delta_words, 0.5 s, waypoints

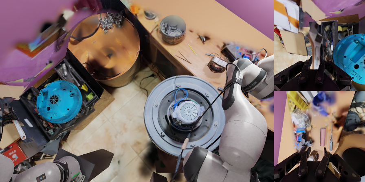R 488 955 295, 8 98 17, -41 19 -89, 56. L -886 1093 83, -3 100 5, 80 0 60, 34. Camera 1283, -8 97 23, 100 9 0

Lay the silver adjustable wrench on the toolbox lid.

R right 0 close 1 L left 11 down 47 away 1 tipleft 1 close 34
